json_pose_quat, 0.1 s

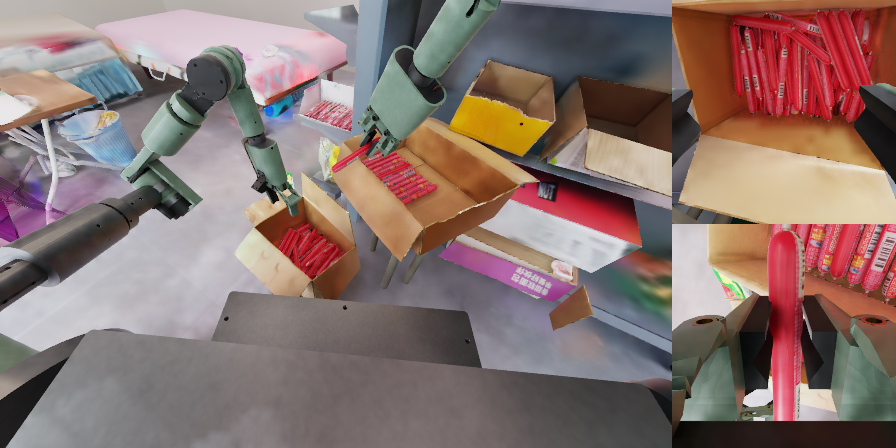R 558 -29 585, 42 27 -87, -59 -65 -48, 14. L 517 183 408, -10 -15 -98, 60 78 -17, 75. Base. Head 5 52. Camera 108 5 876, 61 5 -79, 9 -100 0
{"right": {"position": [0.558, -0.029, 0.585], "rotation": [0.209, -0.895, 0.364, -0.150], "gripper": 0.014}, "left": {"position": [0.517, 0.183, 0.408], "rotation": [0.022, -0.318, -0.944, 0.085], "gripper": 0.075}, "base": [0.000, 0.000, 0.000], "head": [0.087, 0.906]}

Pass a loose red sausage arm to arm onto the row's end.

{"right": {"position": [0.561, -0.080, 0.591], "rotation": [0.175, -0.885, 0.397, -0.170], "gripper": 0.000}, "left": {"position": [0.513, 0.186, 0.362], "rotation": [0.010, -0.323, -0.946, 0.019]}, "head": [0.085, 0.904]}
